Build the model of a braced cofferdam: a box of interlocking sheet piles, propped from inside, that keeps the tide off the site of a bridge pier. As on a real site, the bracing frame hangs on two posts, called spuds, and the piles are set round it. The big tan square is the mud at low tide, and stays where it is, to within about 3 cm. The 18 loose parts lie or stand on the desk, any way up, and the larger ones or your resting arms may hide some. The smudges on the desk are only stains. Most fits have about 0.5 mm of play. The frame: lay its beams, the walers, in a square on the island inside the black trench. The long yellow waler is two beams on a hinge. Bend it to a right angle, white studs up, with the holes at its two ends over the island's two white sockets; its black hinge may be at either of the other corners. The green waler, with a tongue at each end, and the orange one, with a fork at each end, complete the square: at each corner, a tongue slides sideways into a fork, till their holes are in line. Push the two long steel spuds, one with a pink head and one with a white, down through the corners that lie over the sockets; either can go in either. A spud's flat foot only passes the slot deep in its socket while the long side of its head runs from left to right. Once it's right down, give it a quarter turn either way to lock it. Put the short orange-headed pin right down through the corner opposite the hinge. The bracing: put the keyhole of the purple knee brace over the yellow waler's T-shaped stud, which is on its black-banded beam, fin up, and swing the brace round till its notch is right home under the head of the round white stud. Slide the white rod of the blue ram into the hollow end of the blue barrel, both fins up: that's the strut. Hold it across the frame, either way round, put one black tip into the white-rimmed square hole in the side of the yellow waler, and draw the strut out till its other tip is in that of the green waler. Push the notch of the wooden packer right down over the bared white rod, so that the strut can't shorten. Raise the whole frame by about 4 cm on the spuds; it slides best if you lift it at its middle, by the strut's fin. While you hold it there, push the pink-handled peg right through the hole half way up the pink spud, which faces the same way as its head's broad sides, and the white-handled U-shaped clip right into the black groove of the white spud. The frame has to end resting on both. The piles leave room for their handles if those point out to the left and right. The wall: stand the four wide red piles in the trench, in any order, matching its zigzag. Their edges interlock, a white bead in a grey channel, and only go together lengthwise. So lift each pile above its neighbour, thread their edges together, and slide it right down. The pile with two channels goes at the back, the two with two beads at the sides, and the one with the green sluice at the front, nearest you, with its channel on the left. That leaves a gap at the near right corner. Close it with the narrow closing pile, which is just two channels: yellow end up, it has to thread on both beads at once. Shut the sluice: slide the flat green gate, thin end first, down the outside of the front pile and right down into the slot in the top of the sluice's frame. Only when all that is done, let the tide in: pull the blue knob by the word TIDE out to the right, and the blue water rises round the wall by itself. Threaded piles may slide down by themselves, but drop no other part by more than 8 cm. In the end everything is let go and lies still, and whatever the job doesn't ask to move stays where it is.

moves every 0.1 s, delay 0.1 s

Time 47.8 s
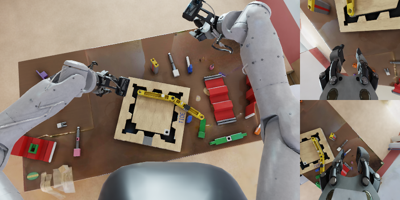C574 R541682371452576543554487583037e586634267 L460718329531592525472534410036e392642253

Re484441502
Re484441502
Re484441502
Re484441502
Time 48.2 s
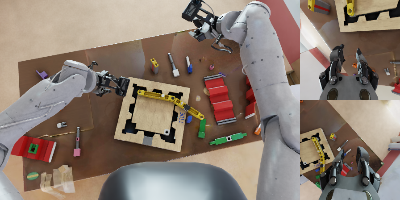C574 R541682371452576543554487583037e586634267 L460718329531592525472534410036e392642253

Re483441502
Re483441502
R501499501e500500500
R503497503501501500500e500500500
R506494505502502500500e500501500
R509490508503502500500e500501500
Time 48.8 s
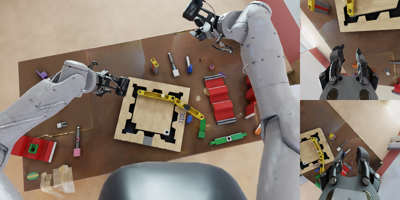C574 R542682372453576544555486583037e586634267 L460718329531592525472534410036e392642253

R513488510503503500500e499502500
R516486512503505500500e498502500
R517485512504505501500e499502500
R521485513504506501500e499503500
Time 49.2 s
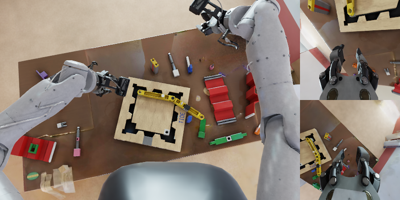C574 R548677376456575550559482579037e586635267 L460718329531592525472534410036e392642253

R527486513503507501500e498503500
R530489511502508501500e498503500
R530490510502508502500e499504500
R531493509502509502500e498504500
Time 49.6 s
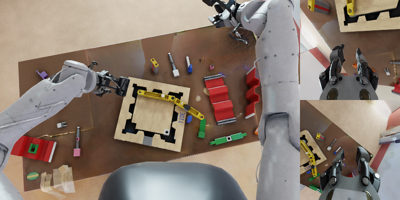C574 R560672381462573557566478572037e586636267 L460718329531592525472534410036e392642253

R533498506500510502500e498504500
R533504503499509502500e497504501
R532511500497509503500e497504501
R527516497496508504500e496504501
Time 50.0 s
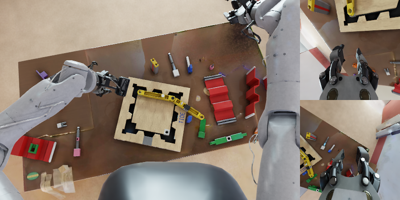C574 R574672384470572562575478562037e585637267 L460718329531592525472534410036e392642253

R524521494495507504500e496504501
R517523493495506504500e496504501
R512528490494505504500e495504501
R507533487492504504500e495503501
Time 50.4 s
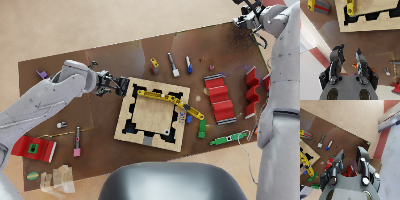C574 R584679382474576560581483556037e583638267 L460718329531592525472534410036e392642253

R500536486491503505500e494499502
R493535486491501505500e494497502
R484531486492498505500e493497502
R478528486493496504500e493499502
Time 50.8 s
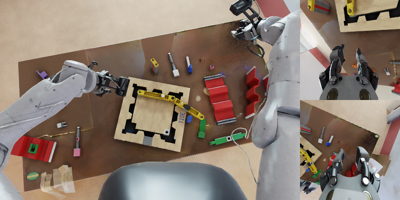C574 R586693376473582551584493554037e582639268 L460718329531592525472534410036e392642253

R473526487493495504500e493500502
R469526487493494503500e493498502
R467523487494493503500e495496502
R464516489495492503500e496496501
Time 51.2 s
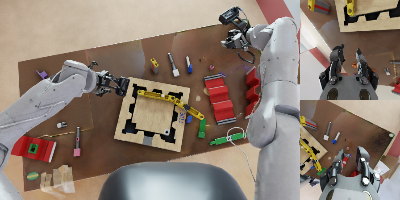C574 R577703370467585542580502560037e580639268 L460718329531592525472534410036e392642253

R463510492497492503500e499495501
R461508492498492503500e501494500
R461504494499492503500e504493500
R460495497500492505500e505495499
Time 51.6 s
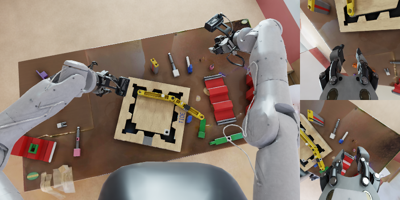C574 R565708366464587533573504568037e577638269 L460718329531592525472534410036e392642253

R460489500502493506500e504499499
R463491501502494505500e503499499
R469491499502493504500e501499500
R475491500502494503500e499499500
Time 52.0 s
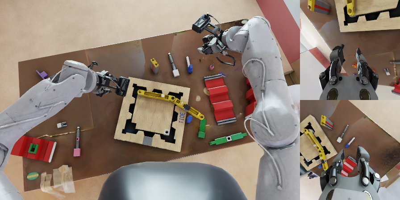C574 R553705366458585531566505575037e578636269 L460718329531592525472534410036e392642253

R478493499502495502500e500499500
R483494500502497501500e500500500
R487495500501497501500e498500500
R492495501e496501501
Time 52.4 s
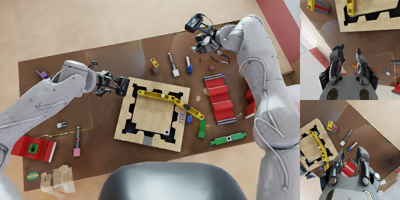C574 R546702366455584531561504579037e578636269 L460718329531592525472534410036e392642253

R495499500e497501501
R495502499
R497502499
R498502499
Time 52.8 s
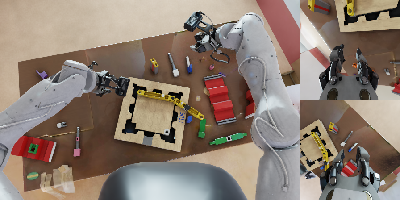C574 R545701366454583531561504579037e577636269 L460718329531592525472534410036e392642253

R497502498
R497502498
R498501499
hold
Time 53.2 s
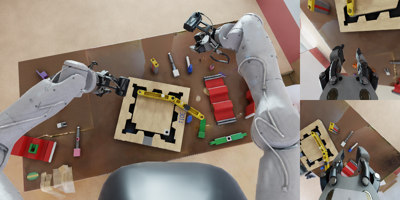C574 R545702366454583531561504579037e579636269 L460718329531592525472534410036e393642253

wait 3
R498501486 L512502499497499501500
R497501473 L524504498493499501500
R504503463 L535505497492500500500
R508506463 L534505499492498501500e530494524
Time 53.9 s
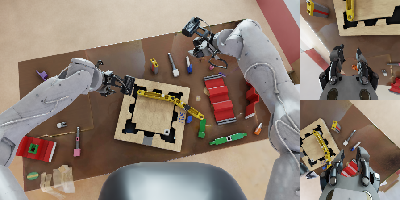C574 R544702360454583531561504579037e589632265 L466719328530593520474528408036e397643257

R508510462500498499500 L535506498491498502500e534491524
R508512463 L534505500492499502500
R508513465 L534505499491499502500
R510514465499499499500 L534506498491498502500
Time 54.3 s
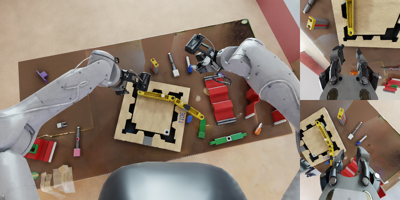C574 R547707345455584530560503580037e604630257 L480721327529595508476515404036e410641266

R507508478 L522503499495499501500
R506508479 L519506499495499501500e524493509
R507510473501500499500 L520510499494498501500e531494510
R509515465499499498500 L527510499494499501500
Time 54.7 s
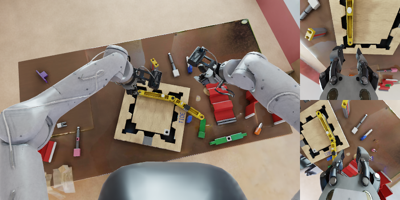C574 R549710337455584530559503581037e611630252 L488723327528596500478507403036e420641271

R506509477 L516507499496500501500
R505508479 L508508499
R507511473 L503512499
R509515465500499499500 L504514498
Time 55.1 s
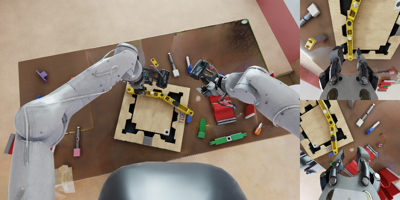C574 R552716325457585529558502581037e618630245 L496727327527596496479501402036e431641273

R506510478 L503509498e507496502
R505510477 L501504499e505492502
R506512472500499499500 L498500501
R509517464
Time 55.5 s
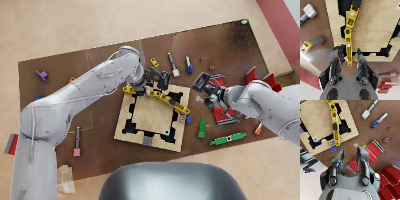C574 R555720315458586529557500582037e623631239 L496730326527596495479501402036e433641273

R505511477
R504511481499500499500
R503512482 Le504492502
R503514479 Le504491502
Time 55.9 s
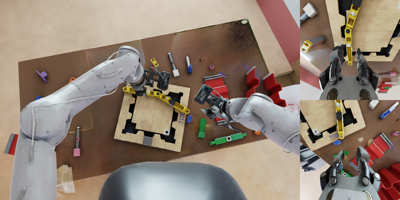C574 R558724306459586529557500582037e626632233 L496730326527596495479501402036e433640273

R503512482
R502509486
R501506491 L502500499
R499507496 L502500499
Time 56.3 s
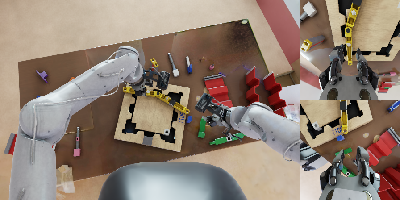C574 R559728300459587528557500582037e628634230 L496730327527596495479501402036e433638274

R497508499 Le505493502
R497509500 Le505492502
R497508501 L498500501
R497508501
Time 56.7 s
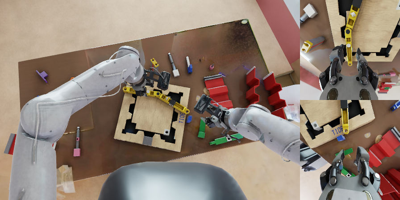C574 R558731300459586528557500582037e627634230 L496730326527596495479501402036e434636274

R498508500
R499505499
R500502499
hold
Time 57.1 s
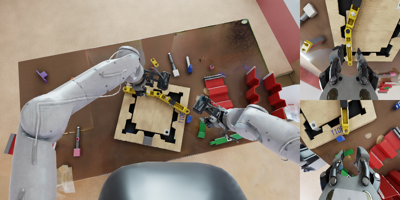C574 R557733300459586528557500582037e627635232 L496730326527596495479501402036e434636274

hold
R490501504499499499500 L488500504500499500500
R480500508499498499500 L475500507499498500500
R472499512 L464501511500497501500
R471499512500498500500 L462501512500497501500
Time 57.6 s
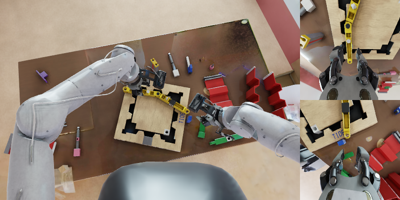C574 R552733302459587527556500583037e624635236 L491730328527596495480501402036e431636274

R470503512500497499500 L472512508
R473506511 L483522506500498501500
R482505507 L492520500
R488509505 L499515498
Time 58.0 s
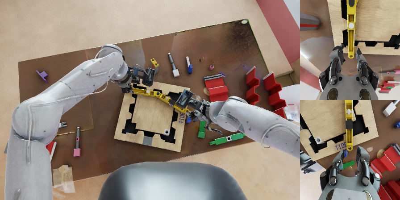C574 R542734306459587526554500584037e618637245 L481735331527596496483501401036e429638273

R491512505 L502512500e510500501
R491513504 L502513499e511500502
R492510504500499500500 L499510500
R495507503 L499506501
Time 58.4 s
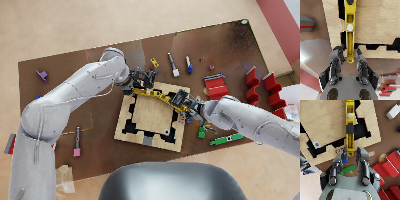C574 R539738308459587526554500584037e615639248 L482739330527596495483500401036e432640273

R496506502 L499504500
R496506502 L499502500
R496507502
R496507503 Le503493502
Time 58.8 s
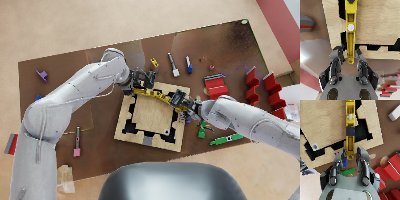C574 R537740308459587526553500585037e613640250 L483740331527596496483500401036e433640273

R497506503 Le504492502
R497503502 L497500501
R498501501 L498500501
hold
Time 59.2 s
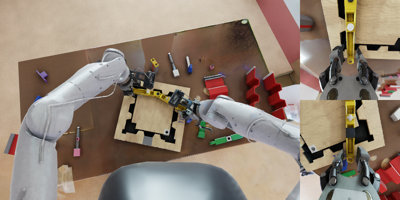C574 R536742309459588526553500585037e611641251 L482741330526596496483500401036e434639274

hold
hold
R500500500500500501463 L500500500500500500465
R500500500500500501463 L500500500500500500465
R501501500500500500475 L500500500500500500477
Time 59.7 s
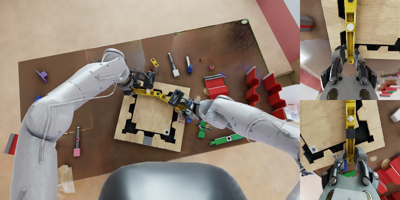C574 R536742309459587526553500585024e611641251 L482741330526596496483500401023e434638274

R501500500500500500477 L500500500500500500478
R501500500500500500477 L500500500500500500478
R501500500500500500477 L500500500500500500478
R501492500 L500491500
R501483500 L500482500
R501477501 L500477502
R501477501 L500477502
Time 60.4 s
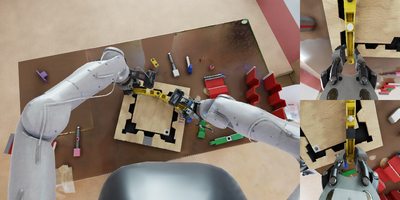C574 R536738309458587526553500585023e612640250 L482737330526596495483500401023e433636274

R500486500 L499486501
R500494500 L499494501
hold
hold
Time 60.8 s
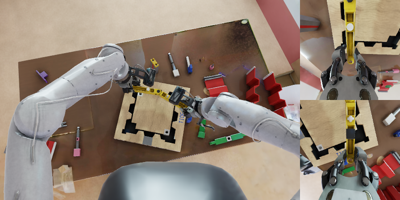C574 R536734309458587526553500585023e614638249 L482732330526596495483500402023e431633274

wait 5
R497500495500505500490
R494501491500511500490
R490501486500515500490
R487501483500517500490
R485501483499518500490
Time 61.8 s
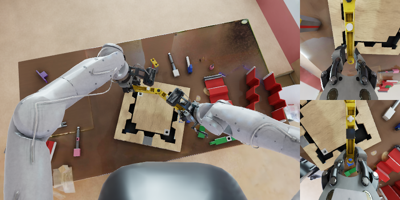C574 R534733307463587532564499577023e614638249 L483732331527596496483500401023e431633274

R483502484499518501490
R481503485499518501490
R480503486499518500490
R479503487499518500490
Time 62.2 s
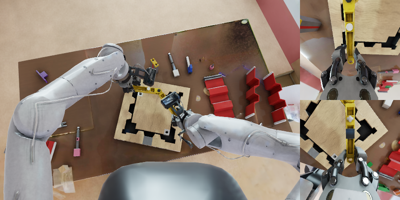C574 R528733301472587541583500556024e611643250 L483732330527596496483500401023e431633274

R478503488500518500490
R481503491500518500490
R485503493499510501490
R488500498501513498490e451450538 L502499502
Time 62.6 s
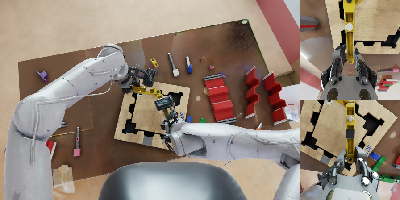C574 R519734296482587546595503532024e601647257 L482733330526597495482499402023e431633274

R485498499502517497490e440458535 L503497503
R480499498502520497490e436472529 L502498502
R479499499501521496490e440486522 L502498502
R480500500501520496490e449497515 L501498501
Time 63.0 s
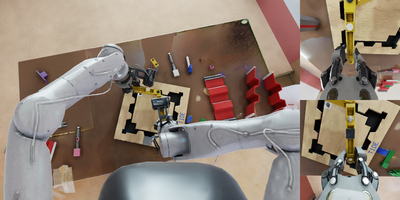C574 R514734295489587548599503516024e588636266 L482733330526596495483500402023e431633274

R482500500501515497490e460502509
R485501500500509499490
R488502499500507500490
R490502499500507500490e476492503
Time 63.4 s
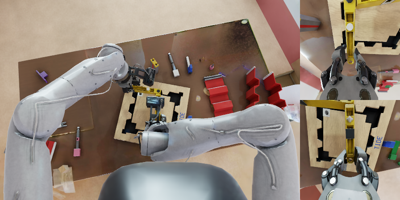C574 R509733296503587550600500494024e573636270 L482732330526596496483500401023e431633274

R490502498500506501490e473485503
R494501500500503499490
R494501501500503499490
R493501501500505500490e478488500
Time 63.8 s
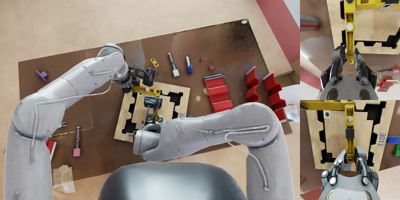C574 R505734296507587549599500484024e564632270 L482732330526596496483500401023e430633274

R495501500500503500490e481488500
R498499501
L502500499
L502500499
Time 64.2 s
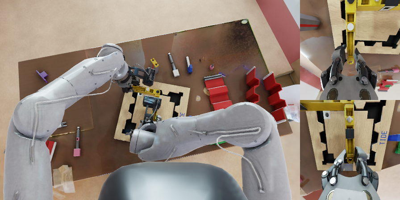C574 R504734295509587549598500481024e560630270 L482732331526596496483500401023e430633274

hold
hold
hold
L502501499
L502501499
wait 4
R499500500500500500517
R499500500500500500517
R500500500500500500514
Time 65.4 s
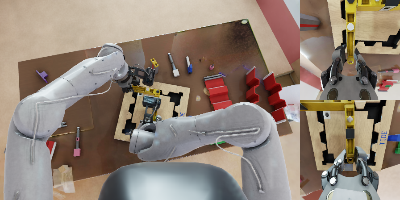C574 R504734295510587549598500481025e559630270 L482732331526596496483500401023e431633274

R502500500
R502501500 L498499501
R502501501 L498499500
R502501501 L498500500
R501489494
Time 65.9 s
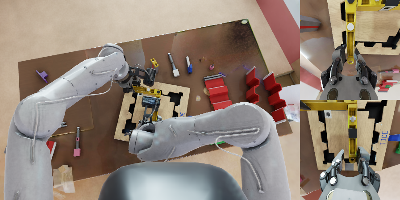C574 R503734295509587549598500481039e559629270 L483732330526596496483500401023e431633274

R500478488
R511477484499506501500e499467497
R525482483499512502500e505467496
R522488492500507500500
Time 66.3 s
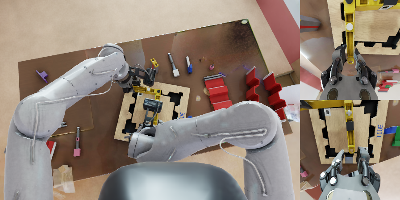C574 R504728290510588546597501477039e559623270 L483732330526596496483500401023e431633274

R525497494499509501500 Le504493501
R534502493498515502500 Le505492501
R528503494498512501500e514494499
R528503494498512501500e514494498 L511501497
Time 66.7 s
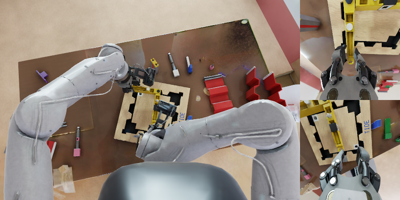C574 R515726286515589543592503461039e565618269 L482732330527596496483500401022e432631275

R534503492498515502500 L523503494500502500490
R529503494498511501500 L520503494
R527503494498511501500 L522504493
R531503492498514502500 L529505493500501500490
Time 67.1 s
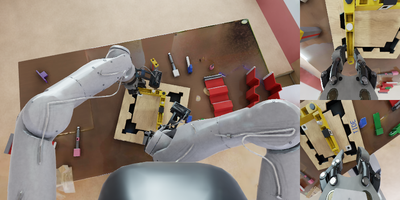C574 R524727284519591538584505447039e571617269 L489733329526596495481500402022e436632275

R529503493498512501500 L530504491
R531503493497513501500 L519507494
R536504490497516502500 L510511498500501501490
R529503493498512501500 L507509498
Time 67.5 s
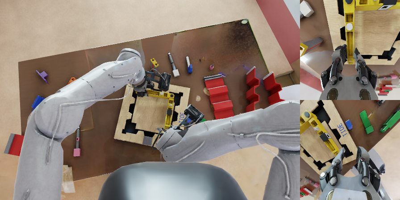C574 R535728281522592531573505432039e579617267 L498735327526596495480500402022e442634275

R528503492498512501500 L504504498
R533504491498516502500
R528503492498512501500
R528503492497512502500 Le504494500
